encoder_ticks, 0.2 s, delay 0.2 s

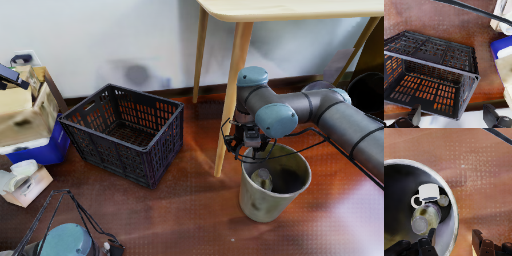R joints 116 -90 95 -93 -96 16, 386 -79 294, 2 -11 -99, -17 98 -11, 55. L joints 129 -112 90 -89 -115 30, 284 636 525, 52 -13 -84, -2 99 -17, 88. Camera -109 -14 850, 72 18 -67, 25 -97 0
3368,1023,3132,986,956,2232,55,3513,769,3077,1036,735,2390,88

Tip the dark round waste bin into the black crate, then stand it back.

3368,1027,3181,932,956,2231,55,3512,770,3077,1035,735,2389,88
